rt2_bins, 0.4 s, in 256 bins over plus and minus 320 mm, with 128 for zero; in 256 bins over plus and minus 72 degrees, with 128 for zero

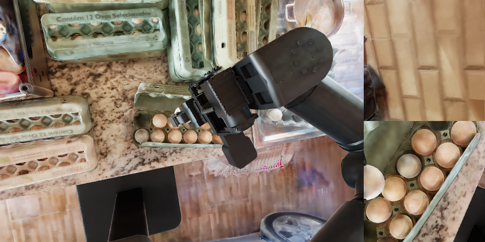R 283 -224 135, -9 3 -100, -37 93 6, 40. L 488 322 287, 92 -30 -25, -31 -95 -1, 95. Camera 307 -89 694, -7 -22 -97, -14 -96 23

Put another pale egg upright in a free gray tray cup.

0 115 74 138 123 133 106 167 128 128 128 128 128 128 0
